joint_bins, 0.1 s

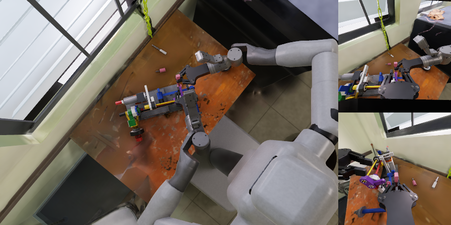R joints 40 56 -82 -81 71 -19 27, 466 -125 112, 52 82 -22, 80 -56 -22, 7. L joints -50 28 80 -117 -80 25 53, 420 -94 203, 68 -53 -50, -60 -80 2, 29. Camera 368 78 1330, 3 -6 -100, -78 -62 1

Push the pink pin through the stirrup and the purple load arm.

128 128 128 127 127 128 126 0 128 128 129 129 129 128 128 98
